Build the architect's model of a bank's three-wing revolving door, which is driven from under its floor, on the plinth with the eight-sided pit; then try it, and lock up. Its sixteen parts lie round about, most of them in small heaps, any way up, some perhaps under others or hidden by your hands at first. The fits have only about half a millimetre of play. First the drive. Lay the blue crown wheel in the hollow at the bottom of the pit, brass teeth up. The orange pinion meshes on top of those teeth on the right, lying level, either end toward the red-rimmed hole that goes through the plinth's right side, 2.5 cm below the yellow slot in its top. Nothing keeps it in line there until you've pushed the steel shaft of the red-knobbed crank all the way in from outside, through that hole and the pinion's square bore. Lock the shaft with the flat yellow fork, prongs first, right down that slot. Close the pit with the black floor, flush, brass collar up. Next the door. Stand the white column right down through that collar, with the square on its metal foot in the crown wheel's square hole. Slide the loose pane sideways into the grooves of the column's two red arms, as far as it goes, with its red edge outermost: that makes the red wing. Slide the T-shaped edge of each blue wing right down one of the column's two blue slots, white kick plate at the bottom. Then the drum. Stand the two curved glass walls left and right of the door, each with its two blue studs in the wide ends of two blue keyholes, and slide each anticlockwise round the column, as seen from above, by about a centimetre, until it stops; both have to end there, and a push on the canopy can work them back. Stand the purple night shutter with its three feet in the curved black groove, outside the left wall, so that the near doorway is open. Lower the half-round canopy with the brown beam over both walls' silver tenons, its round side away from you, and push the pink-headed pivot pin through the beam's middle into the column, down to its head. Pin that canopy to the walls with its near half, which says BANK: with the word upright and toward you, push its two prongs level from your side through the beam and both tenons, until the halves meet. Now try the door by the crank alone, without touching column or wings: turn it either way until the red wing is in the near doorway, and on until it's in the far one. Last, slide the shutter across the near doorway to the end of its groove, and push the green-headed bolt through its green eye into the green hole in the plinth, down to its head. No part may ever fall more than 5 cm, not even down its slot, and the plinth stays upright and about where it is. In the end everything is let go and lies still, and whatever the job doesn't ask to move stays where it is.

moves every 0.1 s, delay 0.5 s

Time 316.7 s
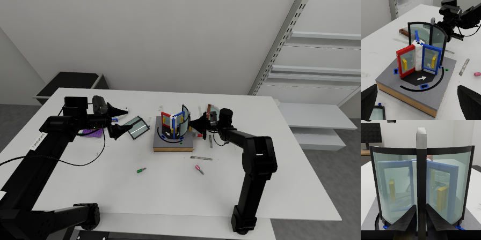C551 R512653374401502511511501599010 L447622350581539545549499413087

R500502500
hold
hold
hold
hold
R500502500
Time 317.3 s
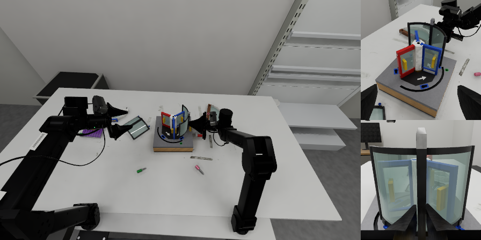C551 R512653374401502512512501599010 L447622350581539545549499413087

R500503500
R500504500
R500504500
R500504500
R500504500
R500503500
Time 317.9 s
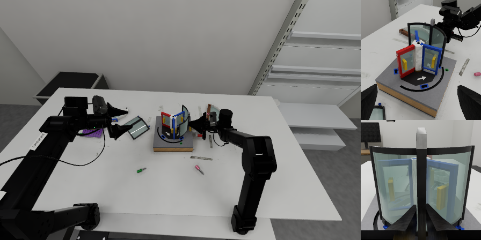C551 R512654374401502512512501599010 L447622350581539545549499413087

R500503500
R500503500
R500503500
R500503500
R500503500
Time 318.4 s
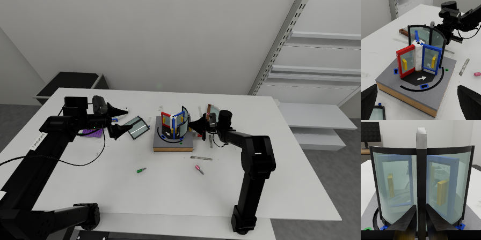C551 R512656374401502512512501599010 L447622350581539545549499413087

R500503500
R500504500499500500491
R500505500
R500505501498500500491
R500504501
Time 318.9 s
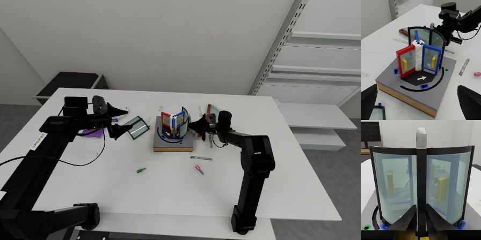C551 R512657374401502512512501599010 L447622350581539545549499413087

R501505501497501500491
R501506501496501500491
R501507501496501500491
R501507501496501499491
R500500500500500500491
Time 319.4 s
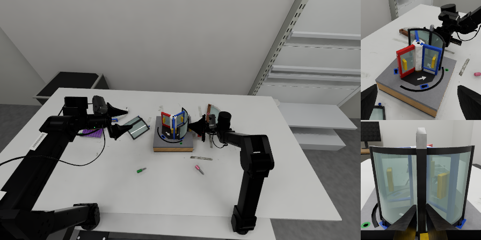C551 R512658374401502512512501599010 L447622350581539545549499413087

hold
hold
hold
hold
hold
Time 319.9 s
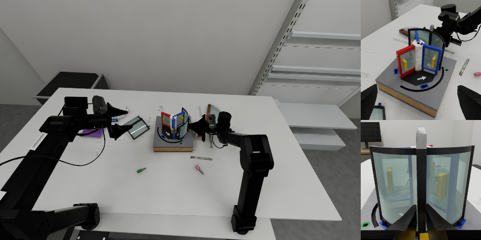C551 R512658374401502512512501599010 L447622350581539545549499413087

hold
R500501502499497500491
R501501504499494500491
R501501505499492499491
R501501505500492499491
R501501504500494500491
R501501504500496500491
R501501505
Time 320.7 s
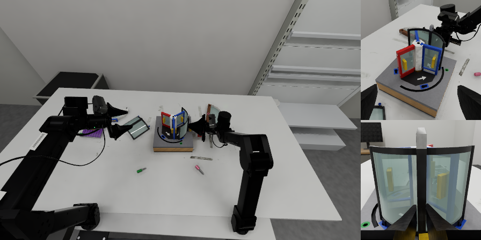C551 R512658375400501508508501600010 L447622350581539545549499413087

R500501506
R500500500500500500491
R500500500
hold
hold
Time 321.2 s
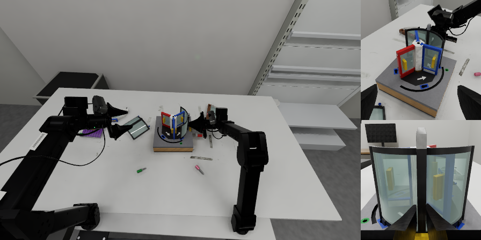C551 R512658377400500498498502600010 L447622350581539545549499413087

hold
hold
R500500501500501499516 L496502514496497504460
R500500501500500499516 L493505529491494508460
R500500500500500500512 L494507522492495507463
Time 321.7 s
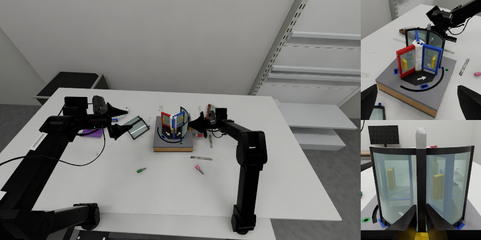C551 R512658377400500497497502600010 L447622350581539545549499413087

R511498500 L493512520491494508482
R521498500500502503500 L492511526490494510493
R518499500 L493511519492495508500
R509499499 L497508505495498504500
R500498497
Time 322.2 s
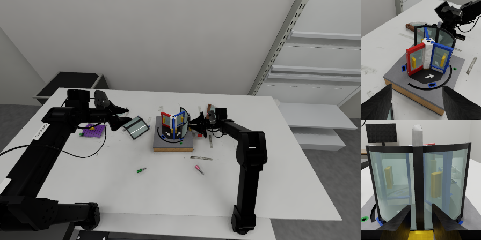C551 R512659378400501498498502600024 L446623358575547546554496416043

R500498497
R500498497
R501498497
R500498498
hold
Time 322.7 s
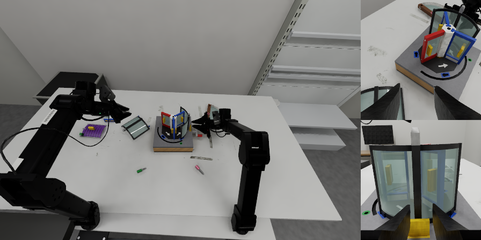C551 R517659378400500501501502600024 L444625365568557546559495419037

hold
hold
hold
R502485499499505498540 L497505509497498504500
R504471499498509496540 L493510518494496508500
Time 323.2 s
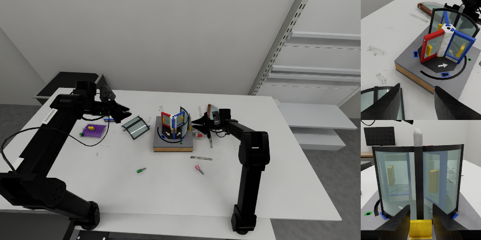C551 R517659378400499500500502600024 L444625365568558545559494419037

R504466504499511495540 L492513518492496508500
R507468502498513494529 L491516516491496509500
R509471498495515493516 L490517516491496511500
R508477498496512494505 L492516513492497509500
R509479494496512493500 L491518511491497510500
R511479489494514492500 L490521513490497511500
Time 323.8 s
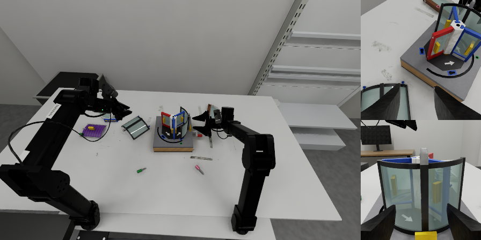C551 R518649376400502507507501600071 L442628370562565544562494422037

R510481490497512493500 L491519509492497509500
R511483488497512493500 L491521507492498510500
R513486483496513492500 L490522510491498512500
R512486485497511493500 L492521507492498510500
R513489483497511492500 L491524504491498510500
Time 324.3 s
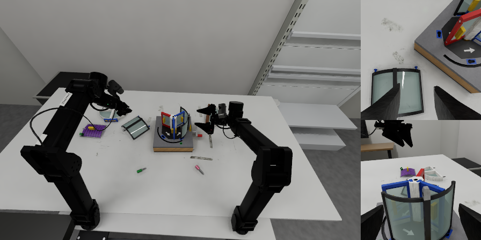C551 R521635372404513525526505597087 L439635378547579538567495426037

R514493480496512492500 L491522506492499510500
R514491479497511492500 L492524505492499509500
R512495483498509493500 L494524502494500507500
R510500487498507494500 L498519502497500504500
R509500489498506495500 L499516504498500503500
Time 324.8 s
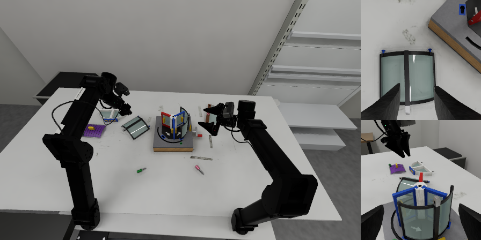C551 R526627363411524539541505591087 L435644383532590529570498428037

R508500492499505496500 L500514505
R507500493499504497500 L500512503499500502500
R506500495499504497500 L500510503
R506499496500504497500 L500509503
R506499496500504497500 L500509503499499501500
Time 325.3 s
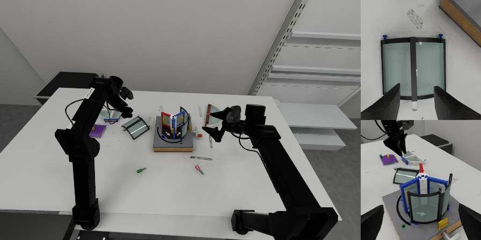C551 R530623354418533547551503586087 L433654384522595522570500428037

R506499495500504497500 L500509503
R505500497500503498500 L500508503
R504501500 L500505502
R503501502 L500502502
R502500502 L500502501
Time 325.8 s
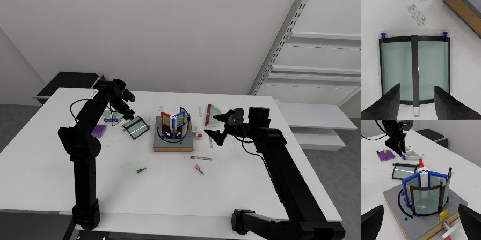C551 R531622350422537550555503584087 L433658385520596520570501428037

R502500502 L500502501
R502500502 L500502501
R502499501
hold
hold
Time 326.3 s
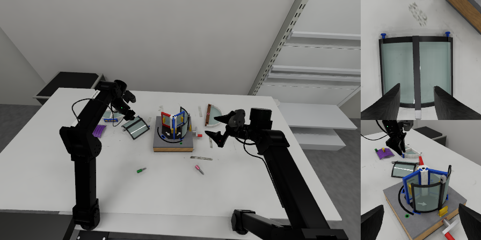C551 R532622349423538551556502583087 L433660386520596520569501428037

hold
hold
L502513502499500501500
L504526505
L505527506
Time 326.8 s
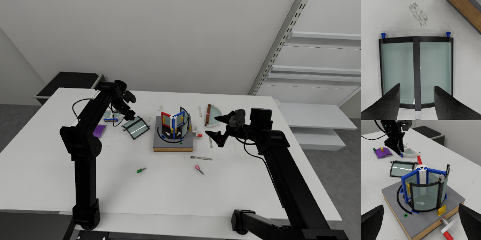C551 R532623349424538552557502582087 L433660386520596520570501429037

L505521506
L503513505
L502510504
L501508503
L502507502
L502505501
L501504501
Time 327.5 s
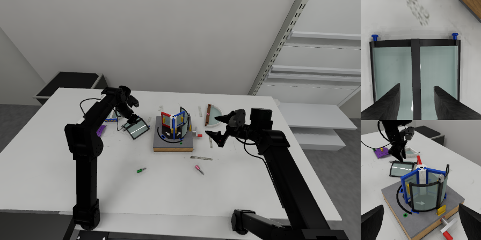C551 R532622349424538552557502582087 L435671387519596519570500429037

L500502501500500500463
L500501500500500500463
L500501500500500500478
L500500500500500500491
L500500500500500500491
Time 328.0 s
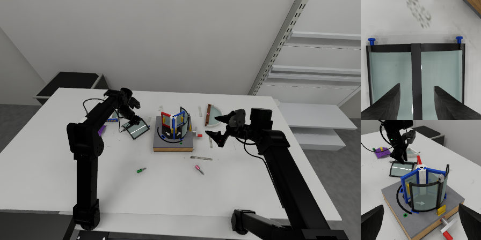C551 R532622349424538552557502582087 L435674388519596519570500429037

L500500500500500500491
L500493500
L500487500
L500473499
L500463498
L500475497
L499492495
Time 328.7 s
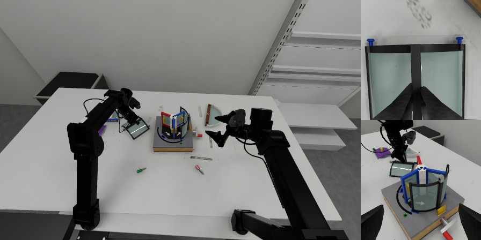C551 R532622349424538552557502582087 L435674388519596519570500429010

L499501496
hold
L500498499
L500498500
L499498500
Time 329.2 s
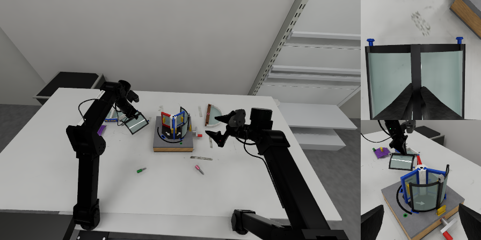C551 R532622349424538552557502582087 L436663389519596520570501429010

hold
hold
hold
hold
L507483490503494495491
L513468480506488491491
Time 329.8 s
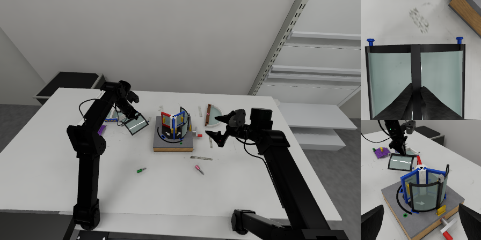C551 R532622349424538552557502582087 L435663388519596519570500429010

L517460479509484487491
L517463481508484486491
L513473482505483485491
L511477482504483485491
L509479484504483484491
L508479487503484484491
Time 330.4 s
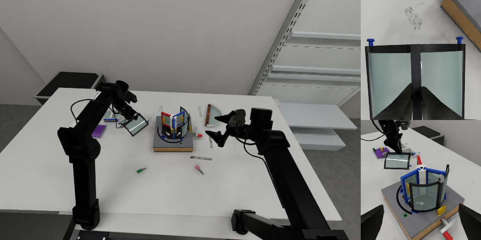C551 R532622349424538552557502582087 L438654381524594526578498437010

L506481490502484484491
L504483491501484484491
L502485493500484483491
L502485495499484483491
L501485498498485483491
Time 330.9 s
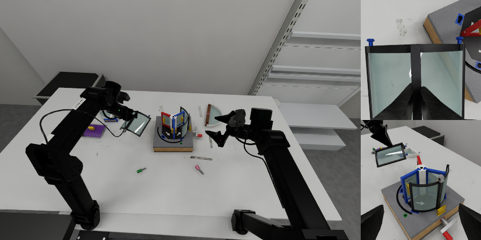C551 R532622349424538552557502582087 L442644371535586537589481460010

L500485499498485483491
L498486501497485483491
L498486503497486484491
L498486505496486484491
L498486505495487483491
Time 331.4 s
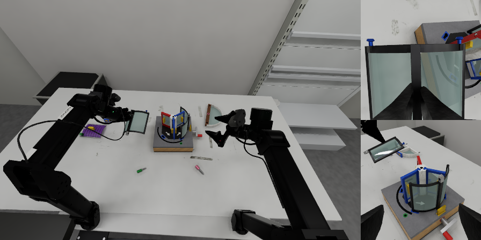C551 R532622349424538552557502582087 L442638366545578544589457485010

L499488505494488483491
L500489506493489483491
L502491507492490483491
L504493507490491483491
L506495507489493484491
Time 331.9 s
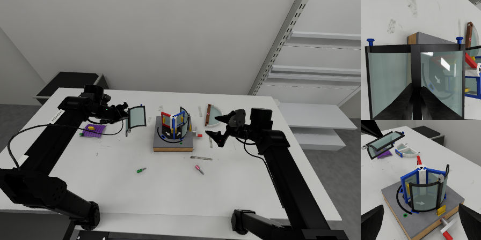C551 R532622349424538552557502582087 L440633367552570549577437510010

L508497506487494484491
L510499506486495484491
L511500505485496484491
L511501505484497485491
L512502505484498486491
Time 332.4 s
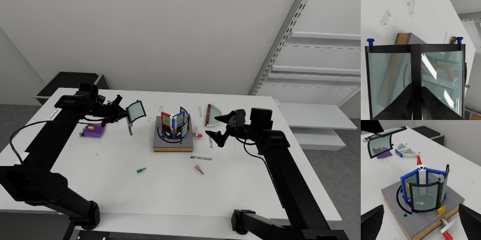C551 R532622349424538552557502582087 L441631370562564546553423536010

L513504505483499486491
L515504504483499486491
L516505504482500486491
L517505504482500487491
L517506503481500487491
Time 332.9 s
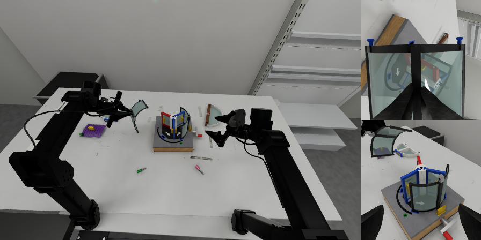C551 R532622349424538552557502582087 L445632373571561535535426557010

L518506502481501487491
L518507503481501487491
L518508503480501488491
L519508502480501488491
L519508501479501488491
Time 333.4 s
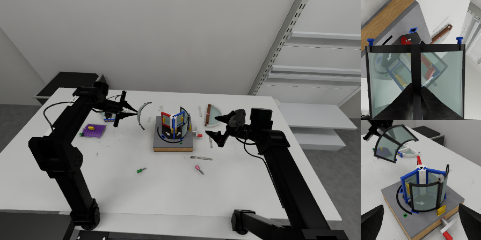C551 R532622349424538552557502582087 L450636376581555520521440578010

L519509501479501488491
L519510501479501489491
L519510502479501489491
L519510502478501489491
L519509499482501491491
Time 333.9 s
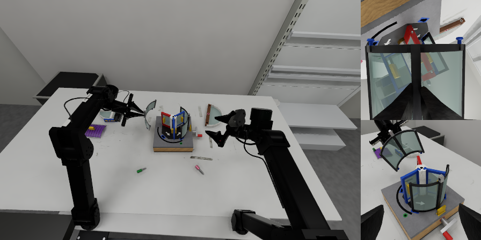C551 R532622349424538552557502582087 L458642379589545504514463592010

L517507497488501493491
L515503498492500495491
L512502500494500495491
L508500500496500496491
L507498499498500496491
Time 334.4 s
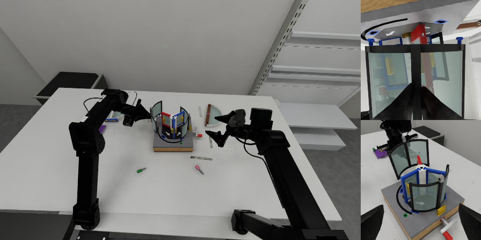C551 R532622349424538552557502582087 L465649381594533491513491599010

L508500499498500497491
L510499499
L510497498
L509498498
L506497499
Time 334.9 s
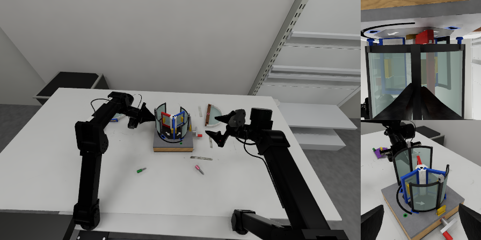C551 R532622349424538552557502582087 L470652380595530489513498599010

L504496499
L502495499
L502495498
L502495498
L502495498
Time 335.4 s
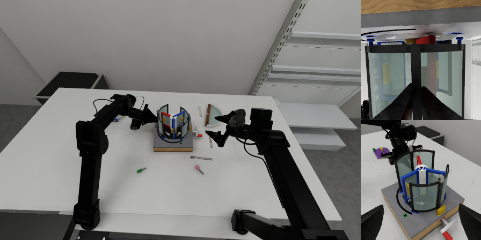C551 R532622349424538552557502582087 L473654380595530489512498599010

L502495499
L501497499
hold
hold
hold
hold
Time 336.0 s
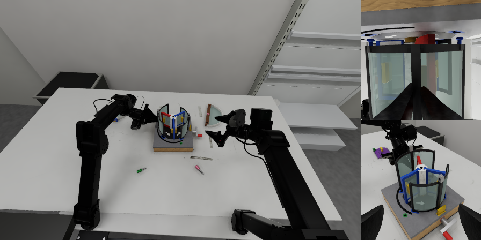C551 R532622349424538552557502582087 L473653380595529489513498599010

L500502500
L500504500
L500504500
L500504501
L500503501
L500503501
L500504501
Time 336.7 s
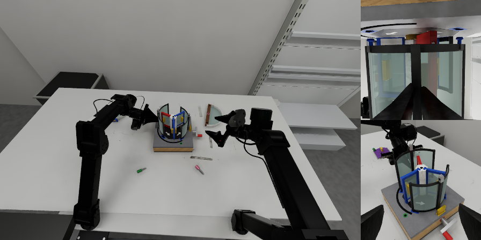C551 R532622349424538552557502582087 L473653380595528488513499599010

L500504501
L500504501
L500504501
L500505501
L500505501
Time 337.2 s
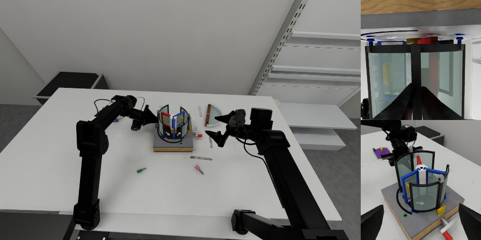C551 R532622349424538552557502582087 L473654380595528488513499599010

L500507501500500501491
L500510501500499503491
L499512501500499504491
L499511501500499505491
L498512501500500506491
